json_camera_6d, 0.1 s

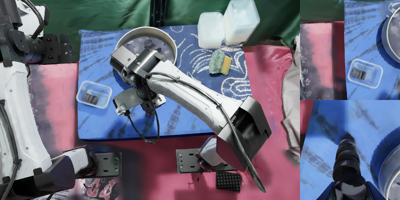R -5 2 767, 2 30 95, -47 -84 28, 31. L -259 -128 633, 0 -17 98, 100 -4 -1, 98. Camera 869, -1 -30 -95
{"right": {"position": [-0.005, 0.002, 0.767], "rotation": [-0.884, 0.452, -0.122, -0.467, -0.839, 0.278], "gripper": 0.031}, "left": {"position": [-0.259, -0.128, 0.633], "rotation": [-0.038, -0.984, -0.175, 0.999, -0.037, -0.008], "gripper": 0.098}}

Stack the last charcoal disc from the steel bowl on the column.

{"right": {"position": [-0.002, 0.008, 0.776], "rotation": [-0.884, 0.453, -0.114, -0.466, -0.837, 0.285], "gripper": 0.025}, "left": {"position": [-0.259, -0.128, 0.633], "rotation": [-0.037, -0.984, -0.176, 0.999, -0.036, -0.008], "gripper": 0.098}}
